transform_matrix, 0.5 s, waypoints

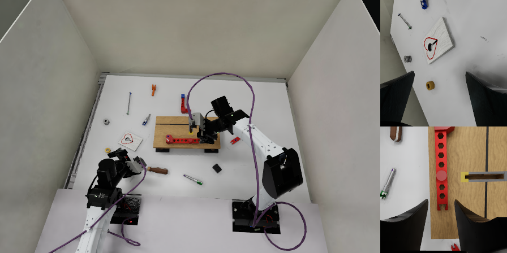R 289 -52 138, -1 71 -70, 100 2 0, 44. L 208 298 63, 85 -20 -48, -52 -43 -74, 85. Camera -108 -23 984, 47 2 -88, 5 -100 0
right matrix: -0.016 1.000 -0.012 0.289 0.701 0.019 0.713 -0.052 0.713 0.003 -0.701 0.138; gripper: 0.044
left matrix: 0.063 -0.520 0.852 0.208 -0.879 -0.433 -0.199 0.298 0.472 -0.736 -0.485 0.063; gripper: 0.085

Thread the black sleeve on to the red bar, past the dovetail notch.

right matrix: 0.363 0.876 0.316 0.188 0.680 -0.481 0.553 -0.125 0.637 0.015 -0.771 0.119; gripper: 0.045
left matrix: 0.063 -0.520 0.852 0.208 -0.879 -0.433 -0.199 0.298 0.473 -0.736 -0.484 0.063
